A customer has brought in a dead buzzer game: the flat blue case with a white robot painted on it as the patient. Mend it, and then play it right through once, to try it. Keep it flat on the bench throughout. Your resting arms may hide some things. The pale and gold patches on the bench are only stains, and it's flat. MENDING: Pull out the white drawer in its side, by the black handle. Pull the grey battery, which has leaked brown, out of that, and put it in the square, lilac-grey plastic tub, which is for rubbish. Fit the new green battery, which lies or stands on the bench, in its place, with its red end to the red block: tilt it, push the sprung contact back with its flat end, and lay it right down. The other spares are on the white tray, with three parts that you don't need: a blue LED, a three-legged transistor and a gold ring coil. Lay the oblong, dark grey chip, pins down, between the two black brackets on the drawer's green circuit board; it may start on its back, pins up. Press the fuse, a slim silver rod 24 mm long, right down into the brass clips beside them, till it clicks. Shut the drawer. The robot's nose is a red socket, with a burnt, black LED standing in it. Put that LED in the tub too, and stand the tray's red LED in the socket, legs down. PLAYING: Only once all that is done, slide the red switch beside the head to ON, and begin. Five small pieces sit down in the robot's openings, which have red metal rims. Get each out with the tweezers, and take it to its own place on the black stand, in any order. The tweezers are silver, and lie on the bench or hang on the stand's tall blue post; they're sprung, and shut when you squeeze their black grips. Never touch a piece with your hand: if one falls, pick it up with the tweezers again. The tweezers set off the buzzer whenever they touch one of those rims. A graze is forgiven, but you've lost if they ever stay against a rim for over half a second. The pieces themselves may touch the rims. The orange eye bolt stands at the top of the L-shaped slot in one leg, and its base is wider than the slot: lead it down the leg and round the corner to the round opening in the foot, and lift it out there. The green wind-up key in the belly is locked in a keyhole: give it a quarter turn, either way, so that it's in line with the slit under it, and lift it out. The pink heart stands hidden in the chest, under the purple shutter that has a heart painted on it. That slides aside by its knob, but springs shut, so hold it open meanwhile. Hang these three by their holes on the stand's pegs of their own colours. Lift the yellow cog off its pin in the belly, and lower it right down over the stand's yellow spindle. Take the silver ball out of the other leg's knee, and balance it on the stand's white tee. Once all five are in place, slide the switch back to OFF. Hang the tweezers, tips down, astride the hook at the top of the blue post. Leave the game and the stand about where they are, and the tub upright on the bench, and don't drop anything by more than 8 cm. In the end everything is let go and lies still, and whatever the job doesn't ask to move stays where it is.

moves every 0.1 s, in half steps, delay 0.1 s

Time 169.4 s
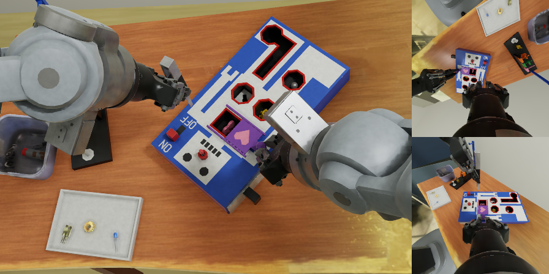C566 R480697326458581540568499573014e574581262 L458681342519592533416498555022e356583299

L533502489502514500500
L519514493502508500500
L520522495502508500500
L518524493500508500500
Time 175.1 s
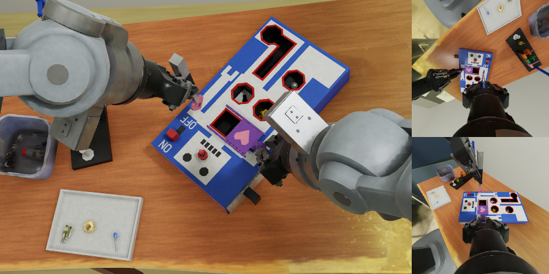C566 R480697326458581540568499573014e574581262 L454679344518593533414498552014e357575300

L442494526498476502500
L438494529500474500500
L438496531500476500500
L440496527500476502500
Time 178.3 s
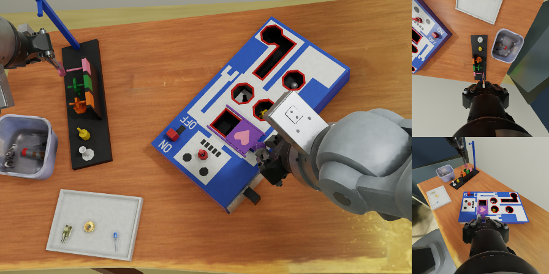C566 R480697326458581540568499573014e574581262 L399685366491592539402498481014e336584286

L496504500
L498504498
L498504498
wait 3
R494500506 L504498500
R487500513 L510498501
R483500517 L514498503
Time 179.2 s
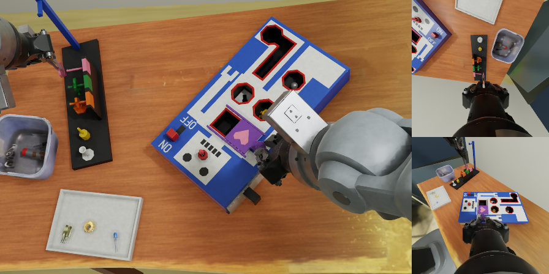C566 R480697326458581540568499573014e574581262 L399686366490592539402498481014e336584286

R483500517 L514498503
R483500517 L510500503
R485500515 L508500501
R489500513 L508500501
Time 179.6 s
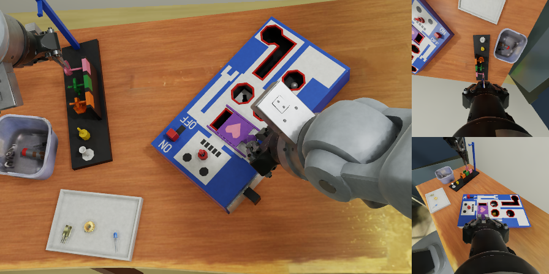C566 R476697330458581540568499573014e571582266 L401686366491592539402498481014e338585287

R492500507 L504500502
R492500507 L506502502
R491500509 L506502502
R489500511 L508502501
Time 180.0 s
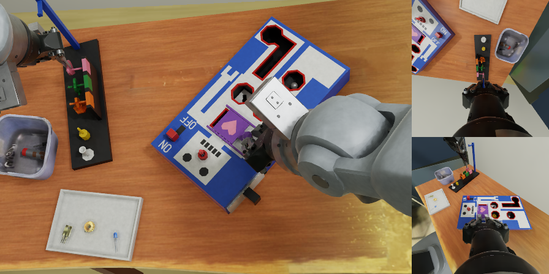C566 R475697331458581540568499573014e570582267 L402686367490592539402498481014e338585288

R491500511 L506500502
R494500506
R498500504
hold
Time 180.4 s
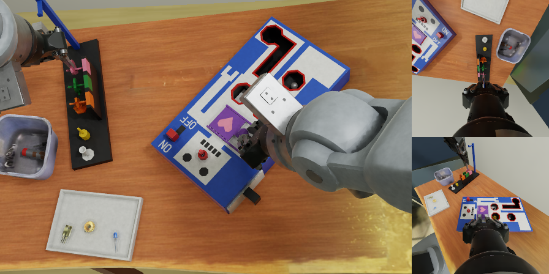C566 R474697332458581540568499573014e569583268 L403686367490592539402498481014e339585289

hold
R498500502500502500516 L500500500500498500514
R498500502500502500516 L500500500500498500507
R500500502500500500513
R504500506500500500505
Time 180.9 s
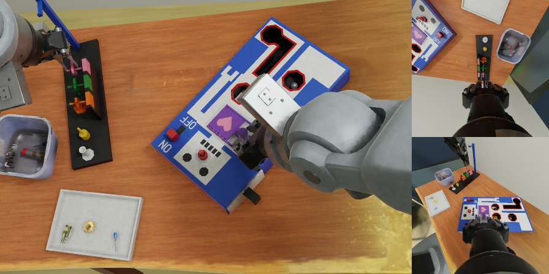C566 R473697331457581540568500573028e569583268 L403686367490592539402498481022e339585289

R504500506
R504500504
hold
R506490498 L500490500
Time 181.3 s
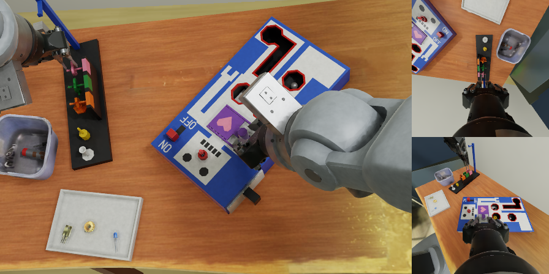C566 R474698332458581540568500573029e570582268 L403686367490592539402498480022e339585289

R510480493 L500478500
R513460489 L502468502
R515446485 L502464502
R504450472505496508500 L531474492498510500500
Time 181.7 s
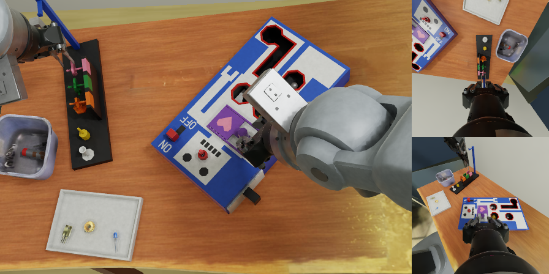C566 R476691330458582540568499573029e573580264 L403682367490592538402498480022e340584289

R493462458509490513500 L559484484496520500500
R492476450507490514500 L571490481496522500500
R492484452509490515500e532516443 L567494483498522500500e519512513
R490492451511488517500e530522444 L571498481498524500500e521516514
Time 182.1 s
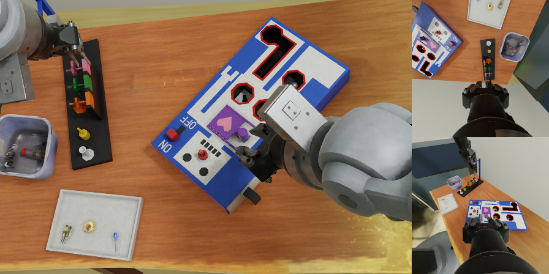C566 R475684323448574543562499578029e579579255 L415679364495593537400497494022e343583291

R490500447507488516500 L570506477496524500500
R490500447507488516500 L571504479496524500500
R490500449509488517500 L571502481498524500500
R492504446507490516500 L569502483498522500500
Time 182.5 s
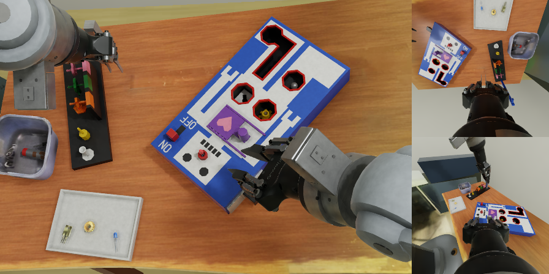C566 R473683313436563543555499584029e583581246 L430680359501594535401496511022e348585295

R492504448507490516500 L569504481498522500500
R490500449509488515500e513520461 L569504481500524500500e529518514
R494504448507488516500e511522463 L565504481500524500500e529520512
R498502470503494510500 L569504479498522500500
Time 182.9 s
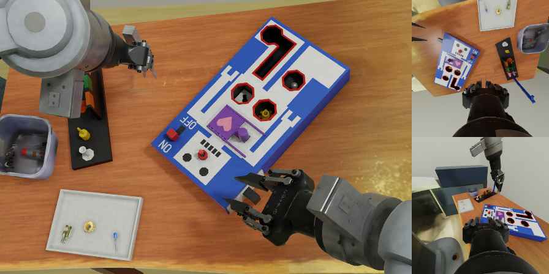C566 R471682303425552541548499588029e585584240 L443681355506594534404496528022e355586298

R503506490 L571502481500522500500
L571502483500524500500
L567504481500524500500
L567504481500522500500
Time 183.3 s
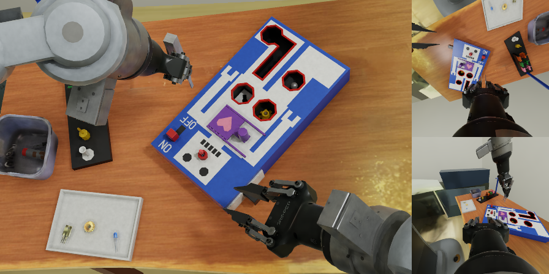C566 R471683302425552541547499588029e586585238 L458681351512594532410497543022e362588301

L565504481500522500500
L565506481500522500500
L563506481500522500500
L557506484502520498500e539480513
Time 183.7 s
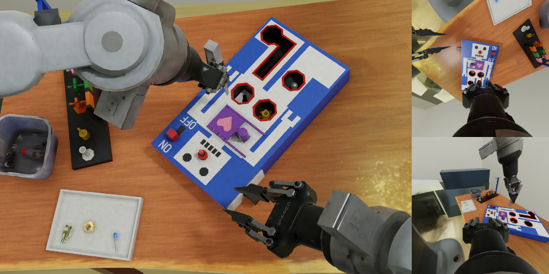C566 R471683302425552541547499588029e586585238 L472682346517594530418497557022e370587304

L537504491502514498500e531472510
L522510498502510502500
L520518499502506502500
L518522495500506500500
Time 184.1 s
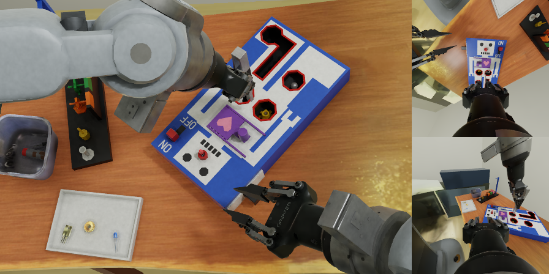C566 R471683302425552541547499588029e586585238 L478684345520594529423497563022e376585305

L512520495e518488505
L508514499500504500500e518480505
L508508501
L506508502502504500500
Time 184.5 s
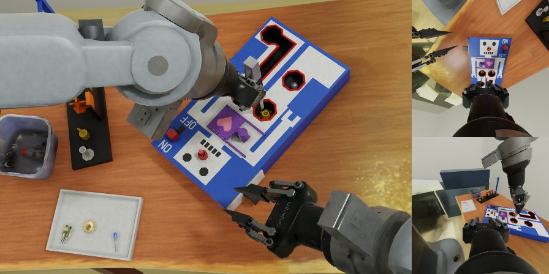C566 R471683302425552541547499588029e586585238 L481687344521594528424498565022e379584306

L508508499
L508510497
L508510497500504500500e516488503
L502506500e512484503
